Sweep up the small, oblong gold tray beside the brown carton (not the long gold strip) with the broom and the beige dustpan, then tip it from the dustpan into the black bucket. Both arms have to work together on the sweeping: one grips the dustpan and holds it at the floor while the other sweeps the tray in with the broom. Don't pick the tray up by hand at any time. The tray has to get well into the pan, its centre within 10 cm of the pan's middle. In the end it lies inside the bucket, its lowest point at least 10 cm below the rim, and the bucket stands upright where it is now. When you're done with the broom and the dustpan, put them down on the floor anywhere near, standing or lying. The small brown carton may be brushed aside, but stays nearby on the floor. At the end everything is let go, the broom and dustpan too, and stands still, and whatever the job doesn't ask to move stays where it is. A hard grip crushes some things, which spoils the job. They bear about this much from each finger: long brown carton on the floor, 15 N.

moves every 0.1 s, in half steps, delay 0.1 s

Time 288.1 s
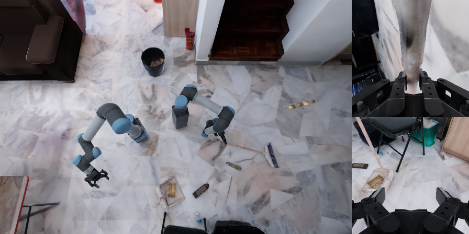C571 R357882237550564442424500435085 L642999344543550425497584554019

L542616532503498476490
L534594525504498482490
L525568521502498486490
L518550516503498490490
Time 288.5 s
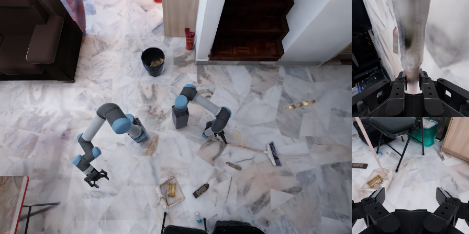C571 R357882237550564442424499435085 L647999346548546426504583555019

L511532512502498494524
L506520508501500496524
L504512508501500498524
L502506507500500500524
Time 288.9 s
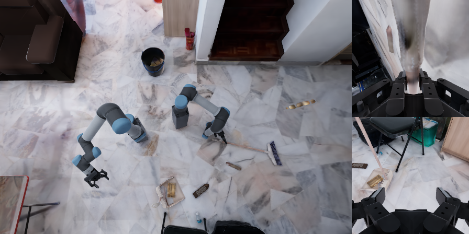C571 R357882237550564442424499435085 L648999347550545426507583555021

L500504506500500500519
L500504506502498501505
L499502504
hold
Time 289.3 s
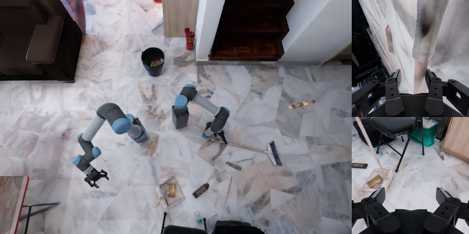C571 R357882237550564442424499435085 L649999348550545426507583556043

hold
hold
hold
hold
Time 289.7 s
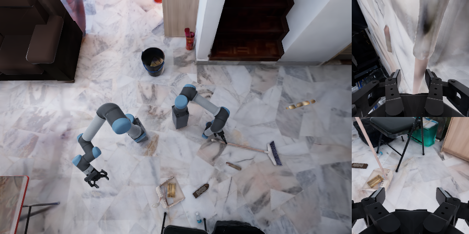C571 R357882237550564442424500435085 L648999349550546427507582556043

L501496496
L503496497
L503496497
L503498499
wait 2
L499492504
L496488507
L488472517
L483460528
